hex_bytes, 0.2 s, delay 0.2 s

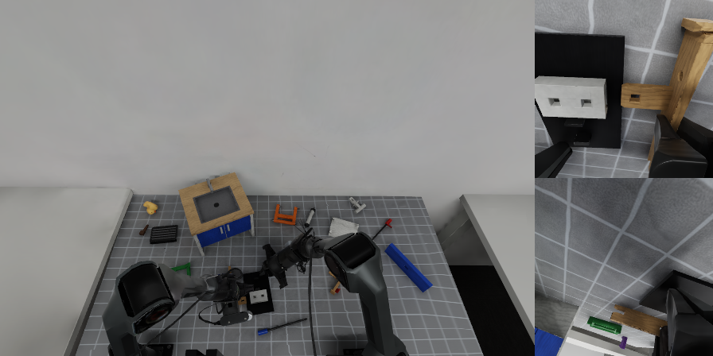R -13 944 349, -57 82 -3, 39 24 -89, 0. L -114 941 280, -6 97 25, -99 -2 -15, 8. Camera 965, 0 78 63, 100 0 0

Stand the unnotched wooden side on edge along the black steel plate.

800800800800800800FFF7FD805806800800800FFF
